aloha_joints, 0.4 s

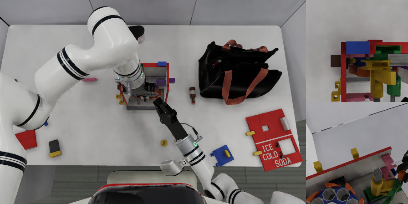R joints 1 118 -160 -45 41 -69 273, 329 -27 164, 82 56 12, 6 -29 96, 17. L joints -77 -103 106 67 115 104 -238, 342 25 218, -2 -10 -99, -3 -99 10, 11. Camera 147 -11 866, 25 0 -97, -1 -100 0
[-1.347, -1.804, 1.847, 1.165, 2.000, 1.819, -4.160, 0.19, 0.023, 2.067, -2.792, -0.789, 0.720, -1.209, 4.772, 0.29]

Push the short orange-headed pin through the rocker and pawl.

[-1.366, -1.800, 1.844, 1.104, 2.003, 1.801, -4.122, 0.00, 0.023, 2.067, -2.792, -0.789, 0.720, -1.209, 4.772, 0.27]
